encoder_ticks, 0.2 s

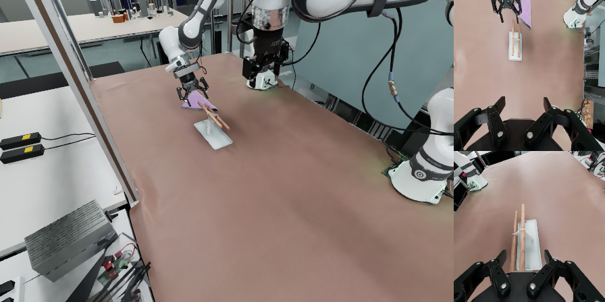R joints 2 21 11 -113 40 125 -97, 554 -272 156, -13 56 -82, 98 -3 -18, 88. L joints -17 19 -24 -75 -6 90 49, 485 114 413, -20 -14 -97, -98 -2 20, 88. Camera 930 623 726, -38 -63 -68, -86 51 0
2070,2282,2177,759,2506,3474,941,88,1857,2266,1777,1197,1979,3072,2608,88

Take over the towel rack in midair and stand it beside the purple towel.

2059,2233,2166,766,2472,3409,976,88,1857,2266,1777,1197,1979,3072,2608,88
